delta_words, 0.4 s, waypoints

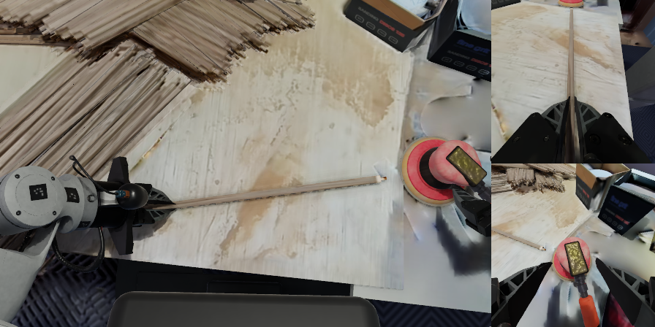R 347 711 138, -30 79 54, 87 0 49, 81. L -126 804 104, 64 76 8, 13 0 -99, 11. Camera 815, 0 98 21, 100 0 0

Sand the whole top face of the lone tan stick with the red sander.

R left 5 down 23 away 10 tipleft 2 open 1 L tipaway 0 close 11
